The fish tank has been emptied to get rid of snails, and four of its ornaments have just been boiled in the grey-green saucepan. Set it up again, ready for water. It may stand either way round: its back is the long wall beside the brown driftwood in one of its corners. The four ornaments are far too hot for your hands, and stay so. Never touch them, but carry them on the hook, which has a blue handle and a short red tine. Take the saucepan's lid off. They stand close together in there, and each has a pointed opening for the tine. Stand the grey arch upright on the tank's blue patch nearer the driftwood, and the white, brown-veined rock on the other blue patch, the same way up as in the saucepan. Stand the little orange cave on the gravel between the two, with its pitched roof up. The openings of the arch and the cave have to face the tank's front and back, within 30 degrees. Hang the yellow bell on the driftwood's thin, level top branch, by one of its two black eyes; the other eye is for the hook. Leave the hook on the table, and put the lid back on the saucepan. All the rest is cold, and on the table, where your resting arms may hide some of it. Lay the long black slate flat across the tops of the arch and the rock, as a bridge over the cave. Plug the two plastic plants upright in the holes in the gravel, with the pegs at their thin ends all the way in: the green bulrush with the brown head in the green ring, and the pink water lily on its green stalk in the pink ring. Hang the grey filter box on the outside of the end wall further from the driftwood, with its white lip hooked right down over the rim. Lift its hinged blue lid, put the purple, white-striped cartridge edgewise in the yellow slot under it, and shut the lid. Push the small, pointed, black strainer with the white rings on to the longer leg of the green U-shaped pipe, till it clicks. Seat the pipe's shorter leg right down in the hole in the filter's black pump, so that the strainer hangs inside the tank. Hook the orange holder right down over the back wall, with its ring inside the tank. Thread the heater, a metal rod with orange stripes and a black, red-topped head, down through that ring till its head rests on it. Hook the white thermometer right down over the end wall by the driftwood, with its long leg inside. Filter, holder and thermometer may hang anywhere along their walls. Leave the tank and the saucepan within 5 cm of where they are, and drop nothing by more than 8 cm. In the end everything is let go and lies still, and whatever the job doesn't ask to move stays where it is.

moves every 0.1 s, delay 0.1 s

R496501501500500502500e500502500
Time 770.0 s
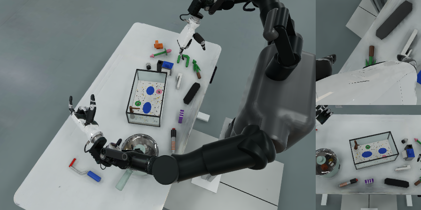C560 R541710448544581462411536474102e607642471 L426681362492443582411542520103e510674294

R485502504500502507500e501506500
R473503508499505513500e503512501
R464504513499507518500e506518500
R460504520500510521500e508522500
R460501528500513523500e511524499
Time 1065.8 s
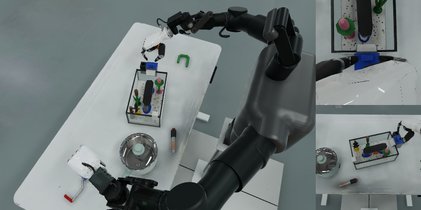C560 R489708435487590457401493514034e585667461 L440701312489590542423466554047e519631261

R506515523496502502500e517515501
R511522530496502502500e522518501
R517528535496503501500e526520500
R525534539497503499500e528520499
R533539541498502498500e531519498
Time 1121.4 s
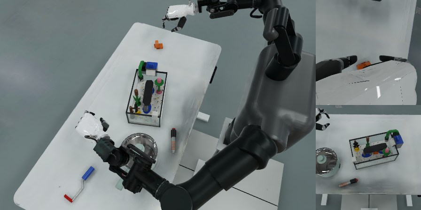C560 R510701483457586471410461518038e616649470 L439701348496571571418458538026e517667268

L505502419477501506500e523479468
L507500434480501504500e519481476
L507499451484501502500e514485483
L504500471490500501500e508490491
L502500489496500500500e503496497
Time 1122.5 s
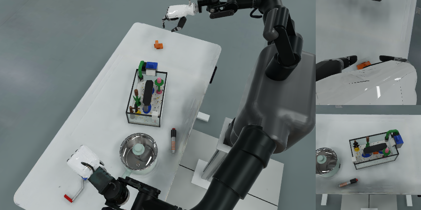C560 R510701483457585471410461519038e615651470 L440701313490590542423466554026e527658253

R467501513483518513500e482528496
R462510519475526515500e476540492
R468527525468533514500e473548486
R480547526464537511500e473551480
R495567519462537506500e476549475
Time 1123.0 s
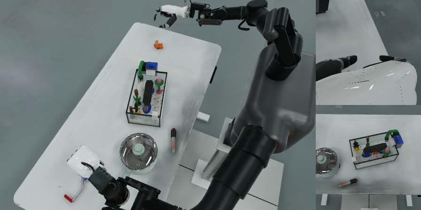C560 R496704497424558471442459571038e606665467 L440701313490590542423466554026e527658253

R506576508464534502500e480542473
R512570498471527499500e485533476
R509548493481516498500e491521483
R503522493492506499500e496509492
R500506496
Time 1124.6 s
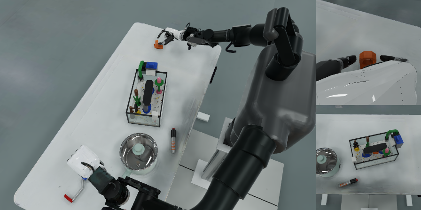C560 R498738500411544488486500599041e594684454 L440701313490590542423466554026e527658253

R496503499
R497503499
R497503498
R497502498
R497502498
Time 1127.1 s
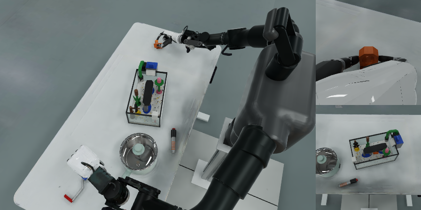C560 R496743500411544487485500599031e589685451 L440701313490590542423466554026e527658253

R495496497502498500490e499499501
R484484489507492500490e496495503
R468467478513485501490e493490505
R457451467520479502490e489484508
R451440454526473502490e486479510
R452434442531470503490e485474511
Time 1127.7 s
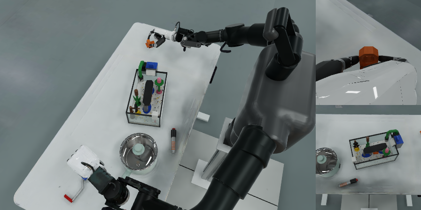C560 R482730488417550475460478589031e586680453 L440701313490590542423466554026e527658253

R458435431534467504490e485470511
R468439424536466505490e485467511
R481447422538465505490e487464510
R495457422539465505490e489463509
R508469428537467505490e492462508
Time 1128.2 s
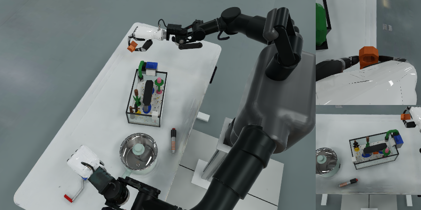C560 R465705449436570468424438519031e579665458 L440701313490590542423466554026e527658253

R518481437534469505490e494463507
R525489449531472505490e497465505
R529495459528475504490e499468504
R529499470523478503490e500472503
R526501479518483502490e501477502
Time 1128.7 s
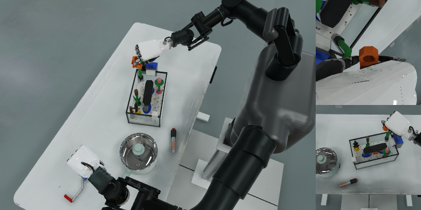C560 R477702419448583482436448443031e576649461 L440701313490590542423466554026e527658253

R520501487512488501490e502484502
R512499493507493501490e502490501
R504498499503497501490e501496501
R500498500
hold
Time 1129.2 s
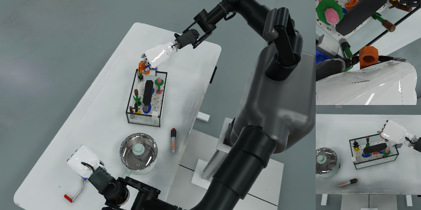C560 R484703414450586488447459426031e576643461 L440701313490590542423466554026e527658253

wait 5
R499504498503498500490e496499497
R495516490511490499490e483497488
R491527481522481499490e469494474
R486529479530475500490e462490463
R483523483534473501490e462488458
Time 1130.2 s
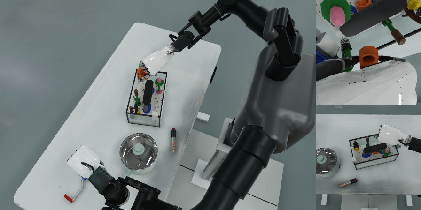C560 R482712412453588500461479410031e569641455 L440701313490590542423466554026e527658253

R482513489531477502490e470488460
R486504492520485502490e481491471
R493499493509493501490e492496486
R498499496
hold
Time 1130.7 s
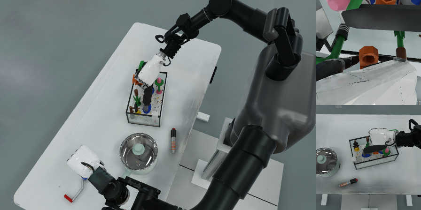C560 R477718409450585519487514402031e558638442 L440701313490590542423466554027e527658253

hold
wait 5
R499501501492501497490
R498502502485501493490
R498508505488501494490
R497512503493501497490
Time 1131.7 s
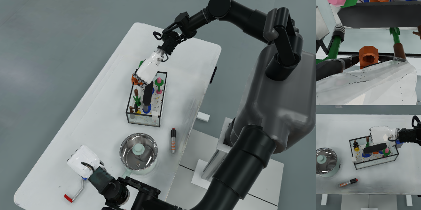C560 R476717409455589508487503401031e558641443 L440701313490590542423466554027e527658253

R498512499495501498490
R497509499497500498490
R496505499e501516500
R497503499e502512502
R500507503
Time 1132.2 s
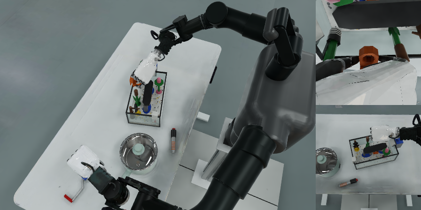C560 R473720409457590503488497401031e557649442 L440701313490590542423466554027e527658253

R501508503
R501508501
R501507500
R501506500
R501506500
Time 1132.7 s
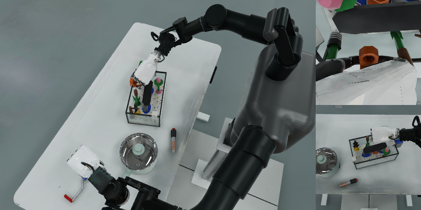C560 R473723410457590503487497401031e557652441 L440701313490590542423466554027e527658253

R501505499
R501505499
R501504500
R501504500
R501504500
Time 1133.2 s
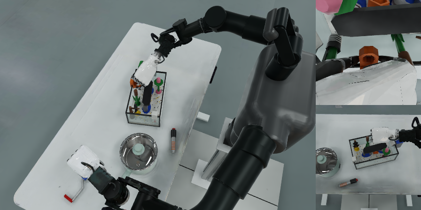C560 R473725410457590503487497401031e557653441 L440701313490590542423466554027e527658253

R501504500
R501504499
R501504499
R501504500e503506503
R501504500e503506503
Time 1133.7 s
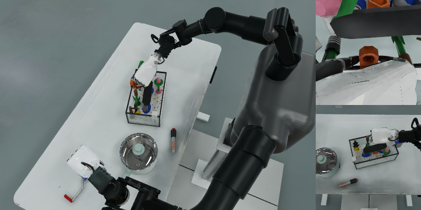C560 R473726410457590503487497401031e557654440 L440701313490590542423466554027e527658253

R502506502
R501505502
R501504501
R501503500
R501503499
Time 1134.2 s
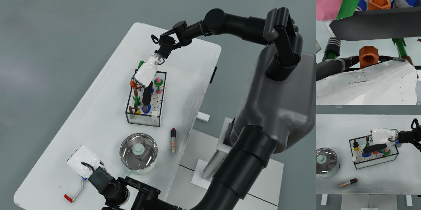C560 R473727410457590503487497401031e558656440 L440701313490590542423466554027e527658253

R502503499
R502502500
R502502500
R502503500
R502502500
R502502500
R502502500
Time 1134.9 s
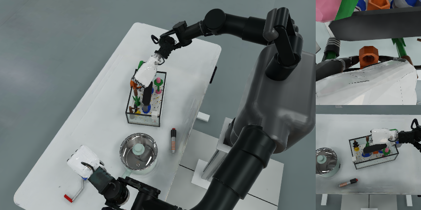C560 R473727410457590503486497401031e558656440 L440701313490590542423466554027e527658253

R501502500
R501502500
R501502500
R501502500
R501502500
R501502500501500500525
R501502500501500500525
R501501500500500500519
R498497500499500501505
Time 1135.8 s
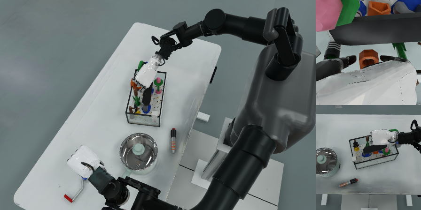C560 R474728410457590504487498401042e558656441 L440701313490590542423466554027e527658253

R498497501
R499498501
hold
R500493500
R502487499
R502483501
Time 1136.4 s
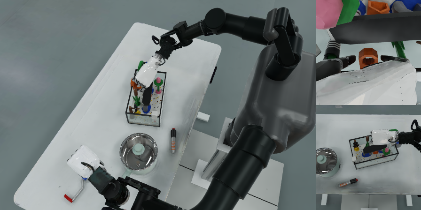C560 R475727409457590503487497401043e558655441 L440701313490590542423466554027e527658253

R502483502
R500489502
R500488502
R502486501
R502483501
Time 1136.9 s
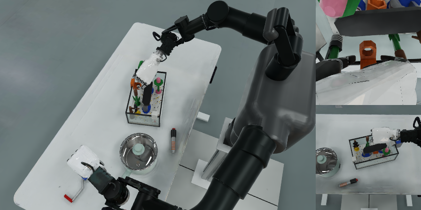C560 R476721409457590503487497401043e559650445 L440701313490590542423466554027e527658253

R502483501
R501488501
R499494502
R499498501
hold
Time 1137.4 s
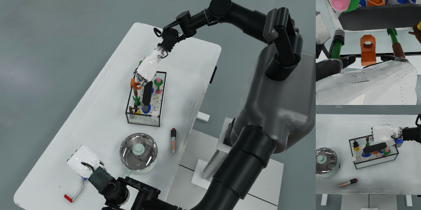C560 R477716409457590503487497401043e561644447 L440701313490590542423466554027e527658253

hold
R501487501e501487501
R504467502e503466502
R504460504e505460501
R500473503e504477500
R499490501
hold
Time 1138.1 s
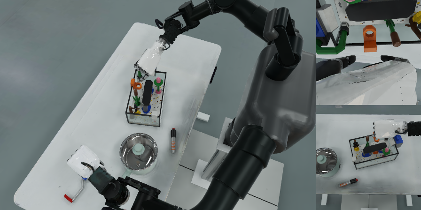C560 R478705410457590503486497401043e562634447 L440701313490590542423466554027e527658253

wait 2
R500499495498500500500e500501500
R501497482492502499500e499503499
R504496466483504498500e498506499
R507496453476507496500e497509499
R510493445471510493500e497512499
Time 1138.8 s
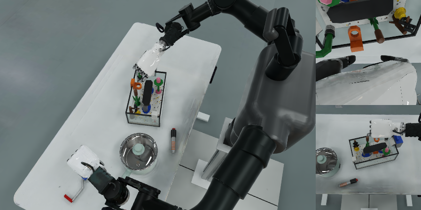C560 R478702401457590489481480404043e562635447 L440701313490590542423466554027e527658253

R512492444468513490500e497513498
R514494449466516486500e497515498
R517498455466519481500e497517498
R521506463468520477500e497518498
R526515469471521473500e497518497
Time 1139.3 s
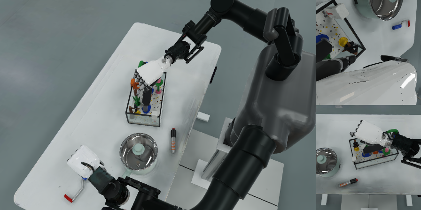C560 R482696377464578449447438442043e561642447 L440701313490590542423466554027e527658253

R532523473475521469500e498518497
R540530477480519467500e498518497
R547535480485516466500e499517497
R551534482489513467500e499515497
R553531484492510470500e500513497
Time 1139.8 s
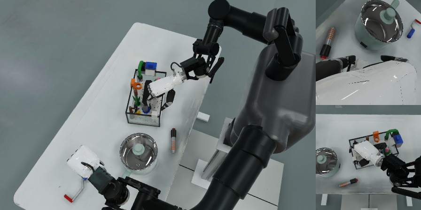C560 R499709366481569430406467493043e560650446 L440701313490590542423466554027e527658253

R549525487495506475500e500511498
R539517490497504482500e500509498
R525511494499502489500e500506499
R512505496500500495500e500503499
R504502498
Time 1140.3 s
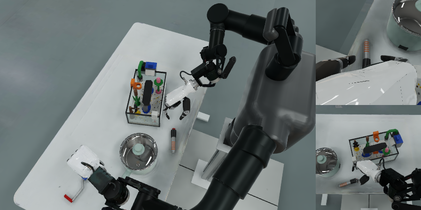C560 R517718361496567426400499504043e560654445 L440701313490590542423466554027e527658253

R502501499
R502501499
R502501499
R502501499
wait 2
R501501497499499500500e501505500
R503501490497497501500e504515501
R503502482495495501500e508528501
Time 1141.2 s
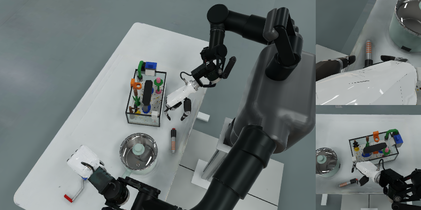C560 R518718359498566425400499502043e561656445 L440701313490590542423466554027e527658253

R505505479494494501500e513539500
R504508481495495501500e520547498
R502513486496498501500e527553496
R500520494e534554493
R499528504500503498500e539551491
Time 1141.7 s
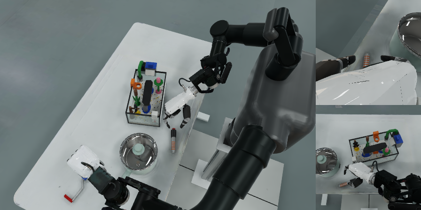C560 R517719351500561420400493494043e570676443 L440701313490590542423466554027e527658253

R501535513502505497500e542545489
R504539518504506495500e542537488
R507539520505506494500e537529487
R508533517504505494500e530520489
R507522510502503495500e519512493
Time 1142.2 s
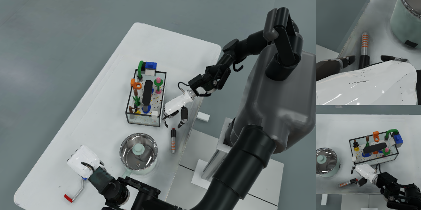C560 R516734359496566425400497502043e587695438 L440701313490590542423466554027e527658253

R505510503e508505496
R502503501
hold
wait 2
R499504500501500500494
R499508499501500500494
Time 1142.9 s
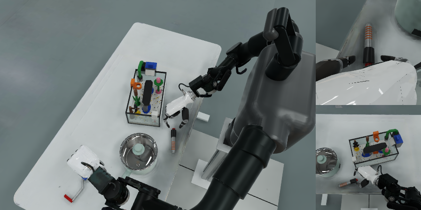C560 R518739360497567425400500504043e592697436 L440701313490590542423466554027e527658253

R500509497
R500507497
R500507497
R500506497
R500504498
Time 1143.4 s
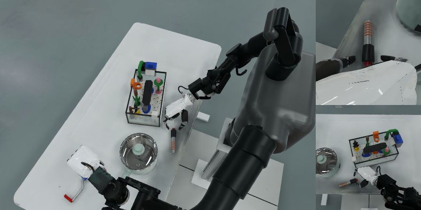C560 R518742360497567426400500504043e592698435 L440701313490590542423466554027e527658253

R500504498
R500505498
R501504498
R500504498
R500504498
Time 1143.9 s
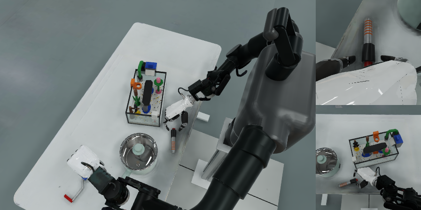C560 R518745359497567426400500504043e592698434 L440701313490590542423466554027e527658253

R500503498
R500502498
R500502498
R500502499
R500502499
